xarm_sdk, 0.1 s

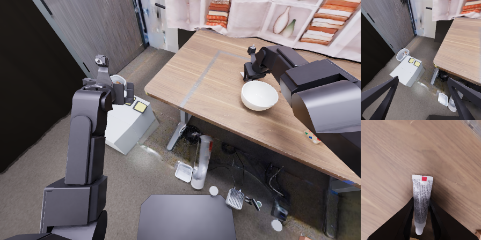R 760 -297 14, 28 5 -96, 19 -98 1, 31. L 582 255 144, 84 6 -54, -2 -99 -13, 99. Base. Camera 215 22 518, 52 2 -85, 1 -100 -1
right.set_servo_cartesian([760.2, -297.3, 13.8, 179.6, -16.2, 11.0])
right.set_gripper_position(260)
left.set_servo_cartesian([582.4, 255.1, 143.7, -166.8, -56.3, -11.9])
left.set_gripper_position(843)
base.move(0.0, 0.0, 0.0)

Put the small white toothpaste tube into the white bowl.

right.set_servo_cartesian([762.1, -296.4, 27.7, 179.6, -15.0, 11.1])
right.set_gripper_position(215)
left.set_servo_cartesian([582.4, 255.0, 143.7, -167.0, -56.1, -11.8])
